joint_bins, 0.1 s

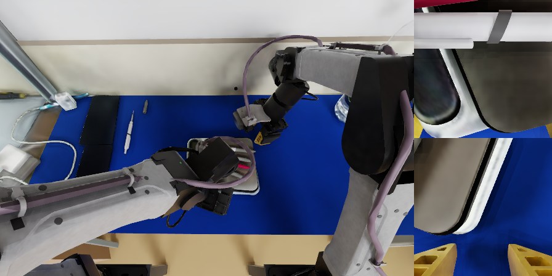R joints 6 123 88 -62 -22 -109, 363 -132 20, -16 37 -92, 92 39 0, 42. L joints -50 91 44 -30 -5 -29, 201 16 14, 23 -11 -97, -35 -94 3, 94. Camera 52 0 555, 48 0 -88, 0 -100 0

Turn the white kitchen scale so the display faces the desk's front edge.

127 128 129 128 128 127 114 128 126 126 128 129 128 255
